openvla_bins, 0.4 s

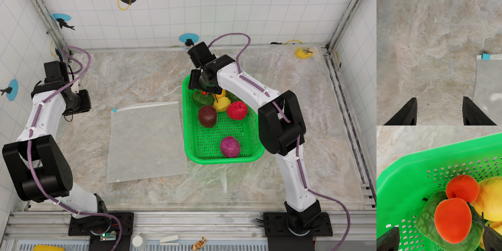R 57 -145 1041, -8 3 100, 98 17 7, 68. L -367 -66 982, -7 6 100, 97 -21 8, 34. Camera 947, -4 -50 -87

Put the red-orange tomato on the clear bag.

128 128 126 128 128 128 179 128 128 128 128 128 128 90
